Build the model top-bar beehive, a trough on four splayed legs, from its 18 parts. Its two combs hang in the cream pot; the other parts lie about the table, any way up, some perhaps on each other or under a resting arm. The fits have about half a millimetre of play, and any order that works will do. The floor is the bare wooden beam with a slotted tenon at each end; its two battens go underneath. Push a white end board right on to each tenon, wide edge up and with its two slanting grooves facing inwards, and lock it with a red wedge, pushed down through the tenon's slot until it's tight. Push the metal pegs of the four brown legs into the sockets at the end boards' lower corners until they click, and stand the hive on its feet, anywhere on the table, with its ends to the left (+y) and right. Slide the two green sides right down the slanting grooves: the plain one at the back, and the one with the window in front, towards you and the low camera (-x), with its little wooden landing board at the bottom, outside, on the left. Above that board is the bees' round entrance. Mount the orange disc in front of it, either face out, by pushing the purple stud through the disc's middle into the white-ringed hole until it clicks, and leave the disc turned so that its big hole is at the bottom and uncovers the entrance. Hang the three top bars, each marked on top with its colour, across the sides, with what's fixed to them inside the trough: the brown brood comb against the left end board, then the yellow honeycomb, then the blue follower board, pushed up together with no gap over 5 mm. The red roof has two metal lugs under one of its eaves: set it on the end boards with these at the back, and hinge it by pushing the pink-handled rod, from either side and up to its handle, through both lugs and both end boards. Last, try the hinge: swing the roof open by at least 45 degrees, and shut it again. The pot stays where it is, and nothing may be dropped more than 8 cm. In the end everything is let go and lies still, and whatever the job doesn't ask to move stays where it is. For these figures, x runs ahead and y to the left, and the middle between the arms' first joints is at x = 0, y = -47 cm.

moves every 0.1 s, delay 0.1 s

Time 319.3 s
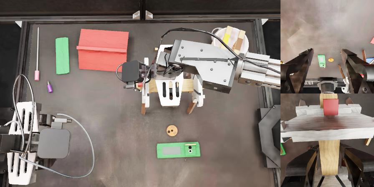C578 R516645287500600500500500600036 L450625249530596500498500600051

R501506500
R501505499
R500500500
R500500500500500500490
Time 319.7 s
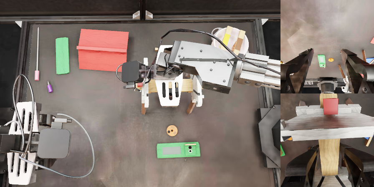C578 R516646287500600501500499600036 L450625249530596500498500600051

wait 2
R500500501500500500515
R500500500500500500515
R500500501500500500513
R500500501
R500500500
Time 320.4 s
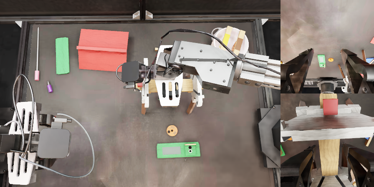C578 R516646287500600501500499600049 L450625249530596500498500600051

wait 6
R499485501 L497504509501505501506
R499471502500501501500 L495508518501510501506
R498469502 L494509518501508502500
R491466508499502507500 L493511519501508502500
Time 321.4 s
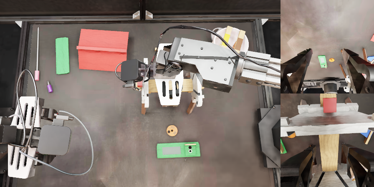C578 R516641287501600500500500600049 L450627254529596500505498600057

R484463514499503511500 L491513520501511502500
R480460520498505514500 L490516523501512503500
R478461522498505516500 L489517526501513503500
R476462522498505517500 L490517527501514504500
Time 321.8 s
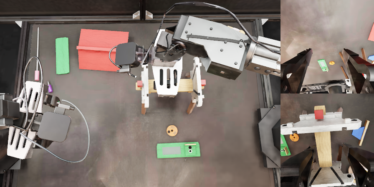C578 R510631292488599497505504600049 L447630262527596498522496598057

R477465520498504516500 L490517525501512504500
R475469521498504517500 L489518527501513504500
R472473524498505518500 L488520529501516504500
R477481520498504515500 L489518525501513504500
